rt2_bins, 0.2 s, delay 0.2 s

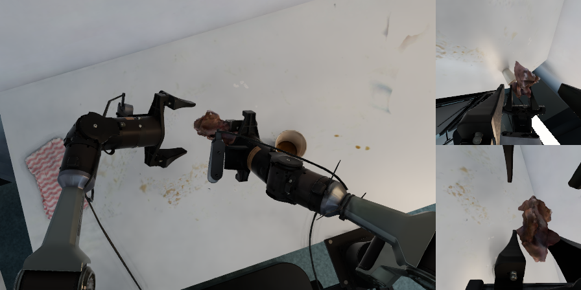R 328 -80 155, 63 22 -74, 77 -32 56, 51. L 364 10 185, 6 -76 -65, 72 -42 55, 96. Camera 108 12 1010, 24 -7 -97, -28 -96 0

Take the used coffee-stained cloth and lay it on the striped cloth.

0 128 128 128 128 128 128 229 129 121 122 128 128 128 11
